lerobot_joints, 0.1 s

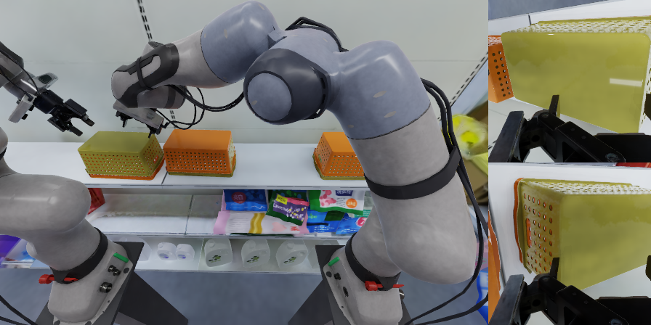R joints 61 41 -3 -79 30 147 38, 413 361 202, 4 54 -84, 0 84 54, 88. L joints -1 6 39 -124 -30 105 55, 423 560 201, 0 -53 -85, 6 84 -53, 88. Camera -210 -63 643, 72 2 -69, 2 -100 -1
{"right_j1.pos": 60.8, "right_j2.pos": 40.5, "right_j3.pos": -3.4, "right_j4.pos": -79.5, "right_j5.pos": 29.7, "right_j6.pos": 146.6, "right_j7.pos": 38.4, "right_grip.pos": 100, "left_j1.pos": -1.2, "left_j2.pos": 5.9, "left_j3.pos": 38.9, "left_j4.pos": -124.2, "left_j5.pos": -30.2, "left_j6.pos": 105.0, "left_j7.pos": 55.3, "left_grip.pos": 100}

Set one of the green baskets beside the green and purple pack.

{"right_j1.pos": 60.8, "right_j2.pos": 43.2, "right_j3.pos": -3.5, "right_j4.pos": -76.3, "right_j5.pos": 29.6, "right_j6.pos": 146.0, "right_j7.pos": 39.7, "right_grip.pos": 100, "left_j1.pos": -0.6, "left_j2.pos": 9.1, "left_j3.pos": 38.7, "left_j4.pos": -121.5, "left_j5.pos": -31.6, "left_j6.pos": 103.4, "left_j7.pos": 57.5, "left_grip.pos": 100}
